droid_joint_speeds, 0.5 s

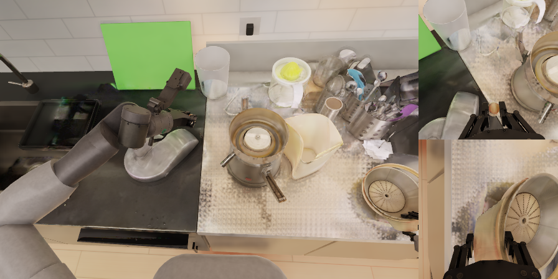R joints 86 101 -120 -75 -1 -45 27, 300 -553 52, 45 36 -82, 86 9 51, 47. L joints -93 52 79 -104 -123 51 39, 540 127 300, 62 -33 -71, -47 -88 0, 16. Camera 99 3 911, 50 9 -86, 5 -100 -7

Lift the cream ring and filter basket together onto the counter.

[-0.01, -0.05, 0.00, 0.02, 0.05, 0.02, 0.07, 0.39, 0.00, 0.00, 0.00, 0.00, 0.00, 0.00, 0.00, 1.00]
